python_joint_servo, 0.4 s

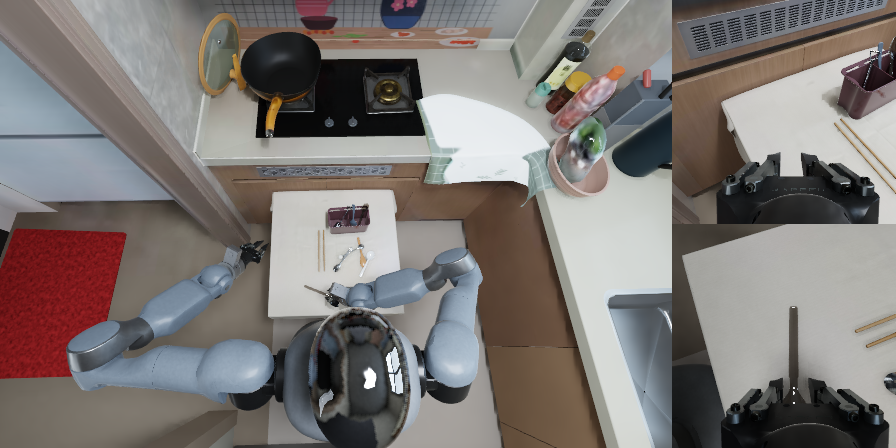R joints -7 65 -92 97 68 -21 28, 254 55 33, 18 42 -89, 92 -38 0, 27. L joints 8 -7 67 -108 -71 3 -4, 437 300 215, 62 -35 -71, -49 -87 0, 23. Camera 64 31 1416, 35 -2 -94, -3 -100 1
right.servo_j([-0.130, 1.131, -1.601, 1.691, 1.195, -0.369, 0.487])
right.gripper.move(0.027)
left.servo_j([0.148, -0.125, 1.174, -1.879, -1.232, 0.050, -0.067])
left.gripper.move(0.023)

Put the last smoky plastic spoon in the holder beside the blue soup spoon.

right.servo_j([-0.147, 1.163, -1.597, 1.639, 1.197, -0.358, 0.470])
right.gripper.move(0.028)
left.gripper.move(0.024)
